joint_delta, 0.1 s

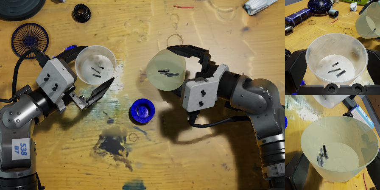R joints -21 -22 6 18 -18 -34 49, 296 -59 58, 43 81 -39, 78 -13 61, 67. L joints -14 23 5 -8 -6 20 -52, 303 77 77, 56 -77 -30, -81 -59 0, 72. Camera 153 6 707, 14 -1 -99, -7 -100 0

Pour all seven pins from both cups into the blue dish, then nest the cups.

R469488540457392447475498 L504502505506497496498498
